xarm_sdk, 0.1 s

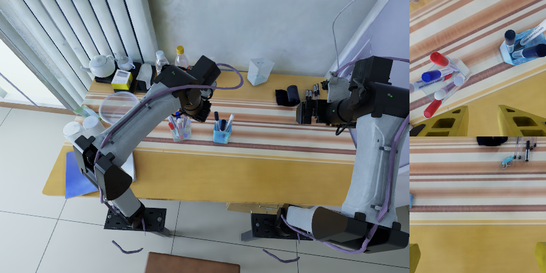R 272 -304 303, 46 0 -89, 0 -100 -1, 94. L 312 56 235, 36 -9 -93, -40 -92 -6, 24. Camera -91 18 826, 47 1 -88, 5 -100 1
right.set_servo_cartesian([271.7, -303.8, 302.6, -179.6, -27.3, -0.4])
right.set_gripper_position(850)
left.set_servo_cartesian([312.5, 56.0, 234.9, -176.0, -21.3, -24.9])
left.set_gripper_position(216)

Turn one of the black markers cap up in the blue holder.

left.set_servo_cartesian([324.6, -4.0, 224.5, -174.7, -21.1, -29.0])
left.set_gripper_position(212)
